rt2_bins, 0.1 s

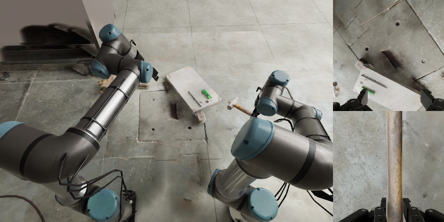R 451 -411 126, 0 0 -100, -76 65 0, 30. L 560 137 327, 10 -42 -90, 57 77 -30, 87. Camera -110 43 1075, 53 2 -84, 0 -100 -2

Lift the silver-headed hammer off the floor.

0 130 145 130 128 128 135 255 128 128 128 128 128 128 1
